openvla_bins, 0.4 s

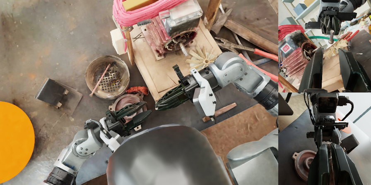R 48 29 518, -86 50 12, -50 -76 -43, 4. L 15 39 539, 86 -49 -11, 49 76 44, 21. Camera 670, 0 -19 -98

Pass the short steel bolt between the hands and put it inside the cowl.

128 128 128 128 128 127 0 139 123 126 128 128 128 62
